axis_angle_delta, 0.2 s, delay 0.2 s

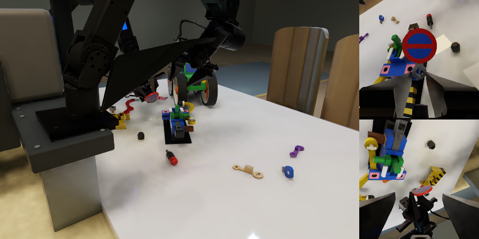R 320 -134 199, -22 58 -79, -93 11 35, 62. L 318 28 105, -9 -86 -51, -86 32 -40, 21. Camera -146 -737 383, 56 74 -37, 79 -61 0

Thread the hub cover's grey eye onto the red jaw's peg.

right position: 0.7 4.1 -1.5; rotation: 0.74 0.07 0.66 19.2; gripper: 6.4
left position: 0.5 -0.2 0.7; rotation: -0.64 -0.76 0.08 1.6; gripper: 1.0
